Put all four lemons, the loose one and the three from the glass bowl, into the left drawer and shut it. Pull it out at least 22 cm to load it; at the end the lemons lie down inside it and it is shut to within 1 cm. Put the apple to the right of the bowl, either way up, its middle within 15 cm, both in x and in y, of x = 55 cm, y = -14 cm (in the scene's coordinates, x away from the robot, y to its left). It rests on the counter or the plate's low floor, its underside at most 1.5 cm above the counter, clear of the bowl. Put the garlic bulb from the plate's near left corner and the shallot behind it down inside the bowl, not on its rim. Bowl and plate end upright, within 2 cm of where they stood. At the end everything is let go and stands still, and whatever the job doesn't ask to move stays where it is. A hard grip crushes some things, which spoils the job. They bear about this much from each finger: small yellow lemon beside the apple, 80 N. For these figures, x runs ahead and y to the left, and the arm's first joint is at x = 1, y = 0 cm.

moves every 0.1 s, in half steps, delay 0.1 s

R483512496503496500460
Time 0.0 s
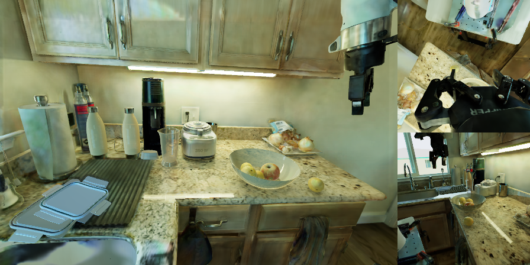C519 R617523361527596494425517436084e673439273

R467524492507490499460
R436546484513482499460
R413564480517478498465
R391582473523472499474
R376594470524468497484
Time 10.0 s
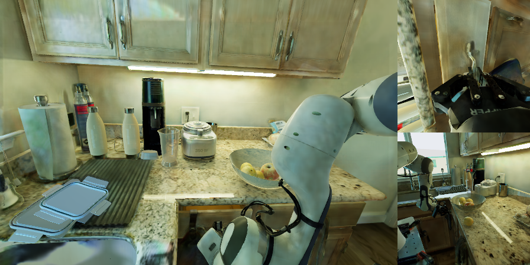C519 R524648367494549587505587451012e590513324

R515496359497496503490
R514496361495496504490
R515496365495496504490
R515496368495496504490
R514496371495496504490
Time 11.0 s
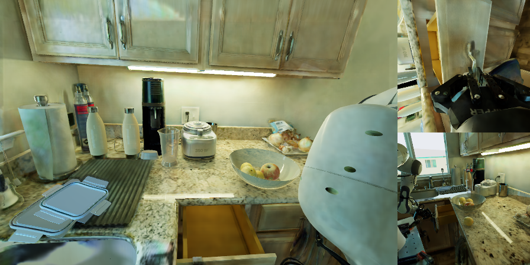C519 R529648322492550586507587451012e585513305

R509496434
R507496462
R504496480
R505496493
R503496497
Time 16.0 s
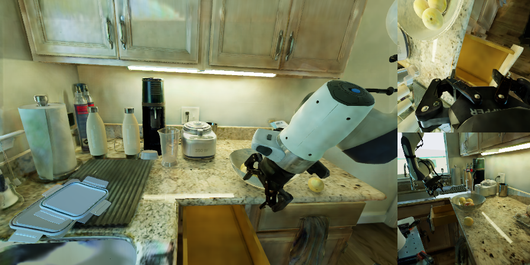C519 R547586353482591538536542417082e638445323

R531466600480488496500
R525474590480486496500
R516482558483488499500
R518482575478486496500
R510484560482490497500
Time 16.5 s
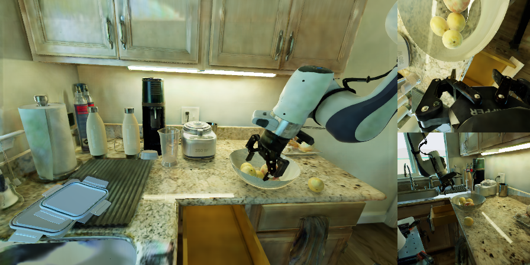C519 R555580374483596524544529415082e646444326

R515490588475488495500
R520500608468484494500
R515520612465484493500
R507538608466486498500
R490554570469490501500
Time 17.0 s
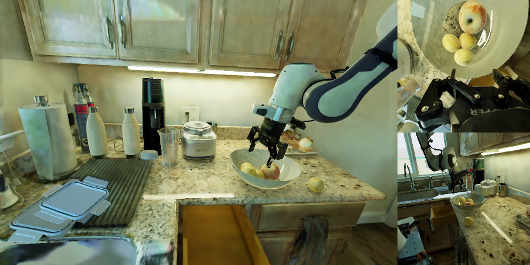C519 R565579395487598511552517416082e652447335

R476564534472492501500
R471548509477496501500
R472530501484496500500
R476512500492498499500
R480502501493498498500
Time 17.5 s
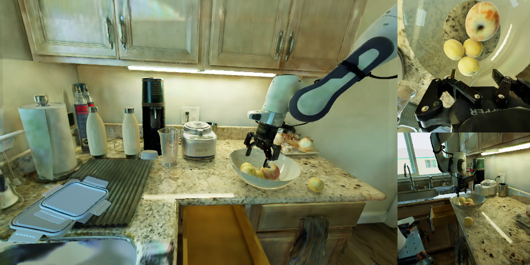C519 R564587399485599501555509417082e654455347

R484498503
R486498502
R486500502
R489502499
R493504498
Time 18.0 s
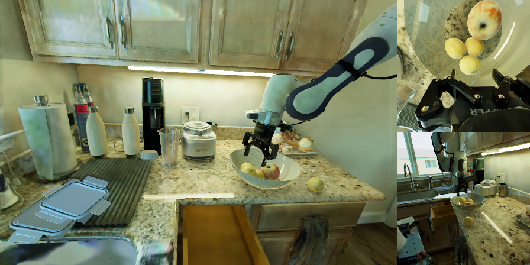C519 R563587400486599500556507417082e654456349

R497502497
hold
hold
R502496499
R502496499
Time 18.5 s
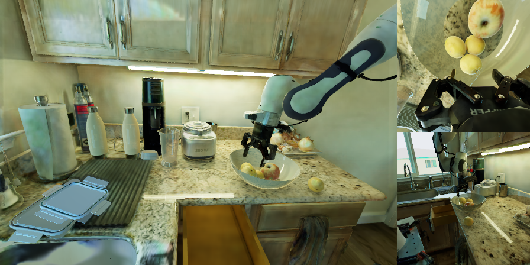C519 R562588399486599498555506417082e654457350

R502496499
R503496500
R504498499
R506498500
R506498500
R503514503502496509500
R500530506503490516500
R494550505503486524500
R488568505501484528500
R484576500500488524500
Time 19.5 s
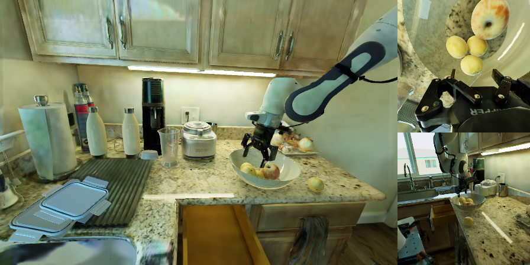C519 R562589400481598498559509419082e655458352

R480578501502494517500
R477570498502496511500
R472562498504498507500
R473544502504498505500
R476528505
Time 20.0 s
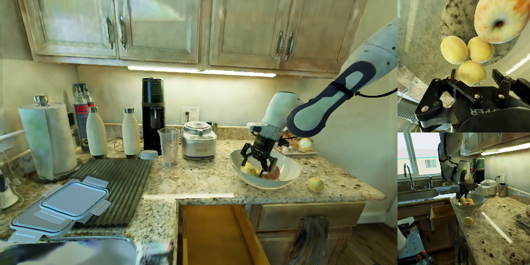C519 R561601399474596495561512422082e656465358

R480516507
R485512510505502503500
R488512508
R490514506
R490512504
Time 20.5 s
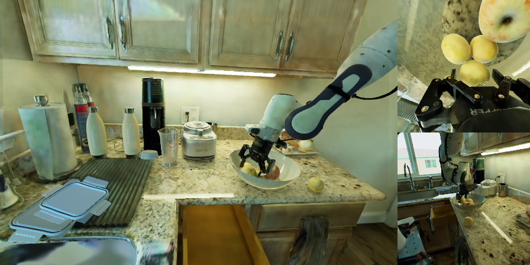C519 R560602400474596497562514422082e654467359

R490510501
R493504501
hold
hold
hold
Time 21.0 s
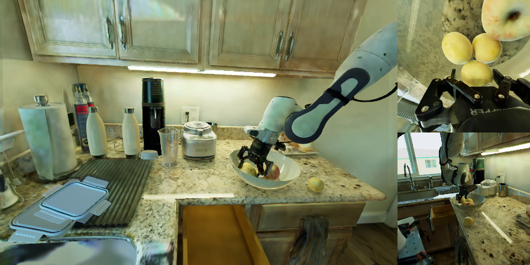C519 R558604400473596497560515422082e653468360

hold
hold
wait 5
R504500499500500500460
R504500499500500500460
R504500499500500500460
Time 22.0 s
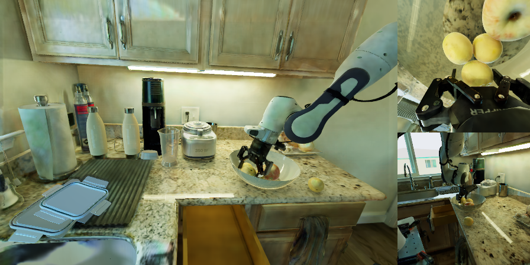C519 R558603400473596497560515422074e653468360

R503500500500500500460
R503500497500498500460
R503500497500498500460
R503500497500498500460
hold
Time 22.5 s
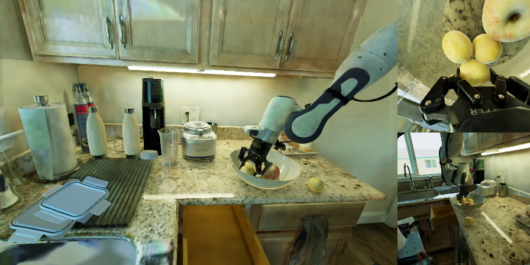C519 R558603400473596498560515422062e653468360

hold
hold
hold
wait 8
R504480502
R510460502
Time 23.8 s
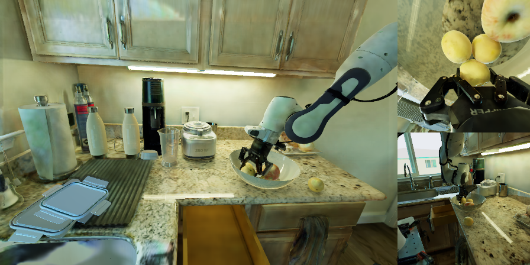C519 R559603400473596497561515422062e654467360

R513424502499506498490
R518394503498510494490
R496380471498516489490
R474376437498520483490
R445408397497528479490
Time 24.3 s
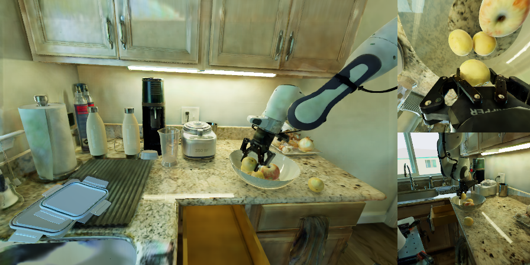C519 R558591400471596497558515420062e657462355

R425436372497536476490
R412468362499538477490
R407486363500538479490
R409504375501538480490
R410516385501538480490
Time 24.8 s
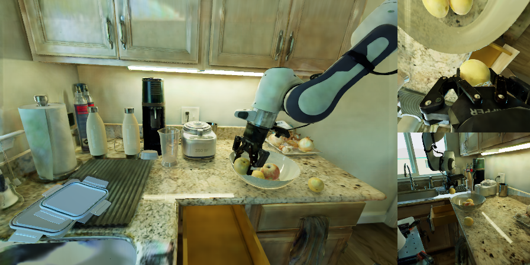C519 R543583375481598498545507411062e645453342

R408536397501538480490
R403552407500540482490
R408588421500540482490
R412618433498538483490
R430650460497536484490
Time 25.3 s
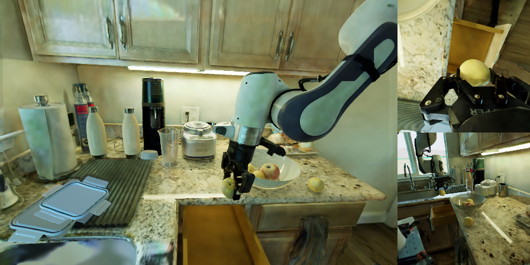C519 R529590352491600501527503404062e629457337

R446670481497534484490
R453670501498528486490
R451664511501520492490
R444654512502514496490
R437648510504510499490
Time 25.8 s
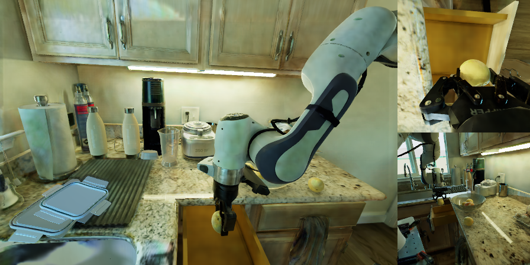C519 R525618347500600498514498401062e613475341

R434644507503508500490
R433642505504508502490
R439626506504506502490
R443610507507506502490
R451588508507506502490
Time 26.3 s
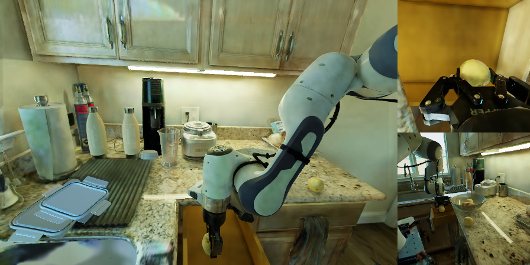C519 R519641346501600497512497401062e603495343

R455572510507506502490
R463548509507504502490
R470530508507504502490
R475518508506504500490
R480512507506504500490
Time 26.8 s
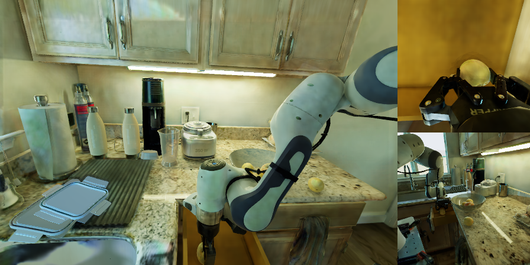C519 R515650347500600497511497401062e600505342

R481510506507504499490
R484512503507502499490
R489512502506502498490
R493510501
R498506501
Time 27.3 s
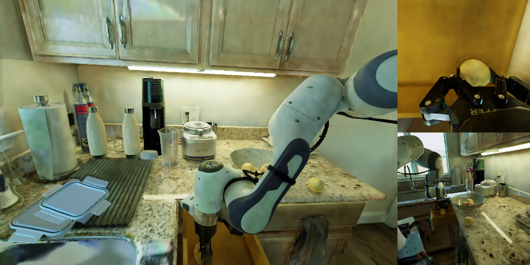C519 R513651347500600499511499401062e599507341

R502502506
R505498506
R507498505
R506498500
R503498497
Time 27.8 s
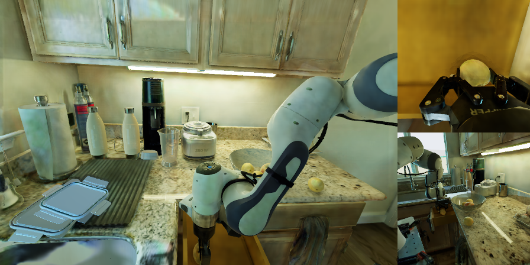C519 R512652348500600500510500401062e598508340

R503498497
R503498497
R502498496
R502498496
R502498496
R502498496498500501514
R502498496498500501513
R503498497498500501513
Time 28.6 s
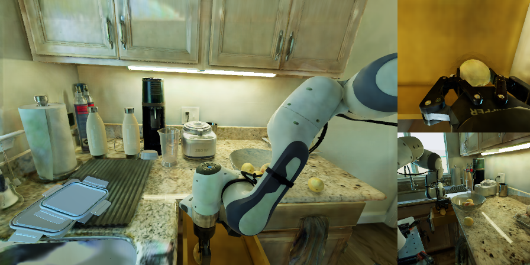C519 R512652348501600500510500401065e598508340

R503498497498500501507
R503498497
R504498499
hold
hold
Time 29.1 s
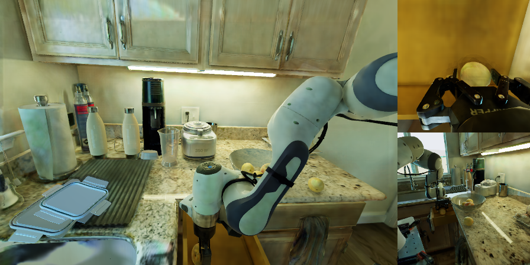C519 R513652348501600500510500401075e598508340

hold
R497496500
R497496500
R497496500
hold
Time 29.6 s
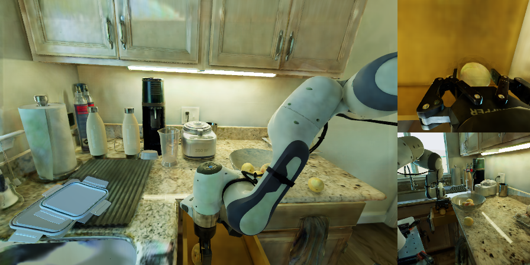C519 R513652347500600500510500401075e598507340

hold
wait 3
R504482502
R510462502
R518428503
R527400503
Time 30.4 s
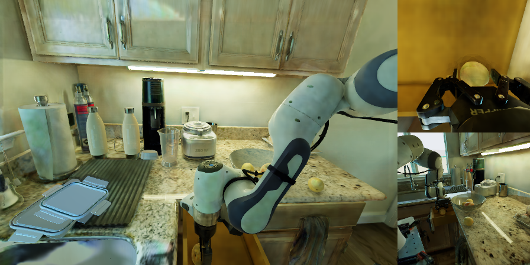C519 R513650348500600500511500401075e599505341

R534380499
R541368499
R547364496
R552364492
R549362492499506496500
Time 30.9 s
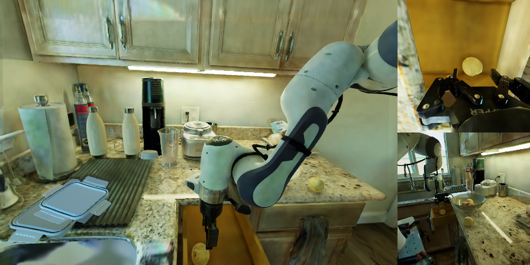C519 R516629349497600501511501401075e605488341

R546360492499506496500
R546350505500510497500
R548342519503512500500
R565348550504514502508
R580360573504516505508
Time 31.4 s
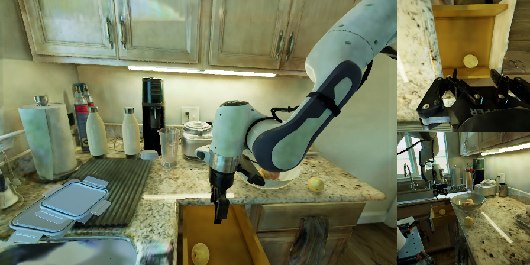C519 R520604351495600502505502400076e617468339

R595384597504516505506
R603404609504516507500
R601424616502514509500
R596438616504512510500
R591450620503512513500
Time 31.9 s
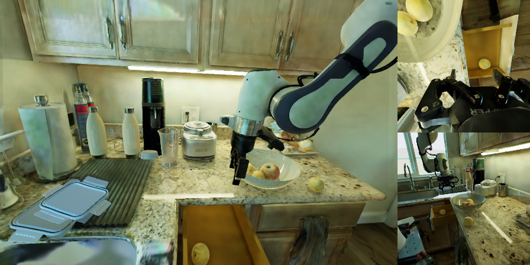C519 R538585372491599507492507401083e633453335

R587456621503510513500
R584466623503512513500
R582474627505512514500
R576494627506514516500
R574512627506514516500
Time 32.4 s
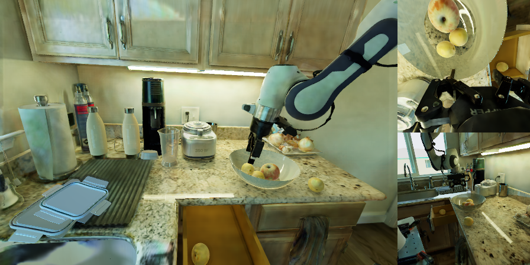C519 R557580397486598512481509402083e643449335

R557542604505512514500
R534566582503508513500
R505576551502504511500
R485578532501502510500
R475556520501500507500
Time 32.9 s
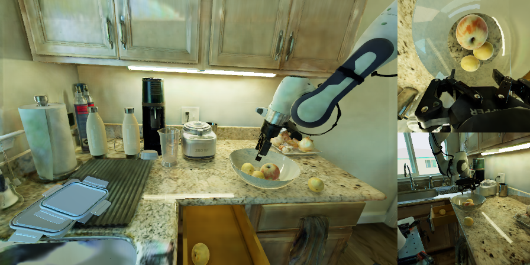C519 R570587413481597517471511405083e647451341

R471532515
R471512515
R472502519
R475500520
R479502518
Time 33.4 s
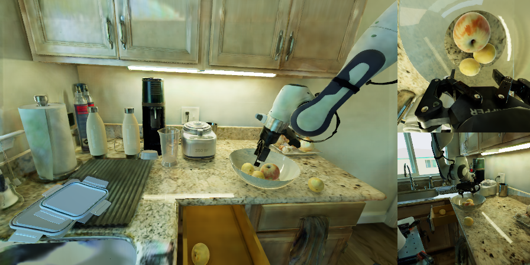C519 R569592413479596517471511405083e645454344

R485506513
R494508508
R498508504
R503504500
hold
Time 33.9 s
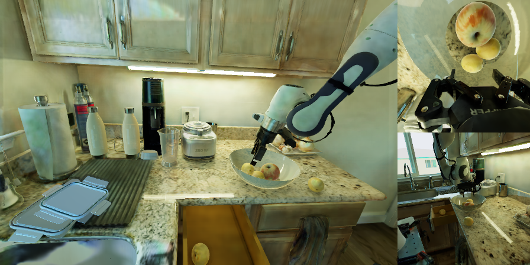C519 R567593415478596518471511405083e644456346

R503496497
R503496497
R503496497
R503496497
R503496497
R503496497
R503496497
R503496497
R499512498493504492500
R494526502485510486500
R488542508483514483500
R479556513481516485500
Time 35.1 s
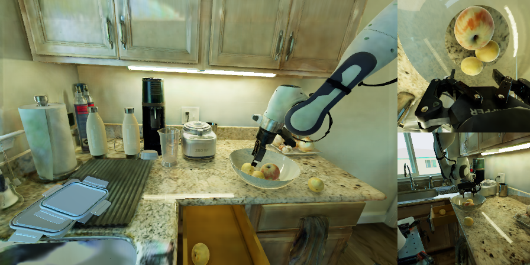C519 R568594414483597515469509405083e643457347

R478570514485512489500
R478578514489508496500
R479576513492506499500
R484570512496504501500
R486552512
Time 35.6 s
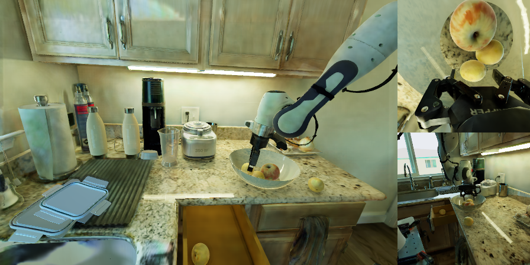C519 R566602415490599509465505406083e639463351

R487534509
R487520509
R487514509
R489512509
R490514506
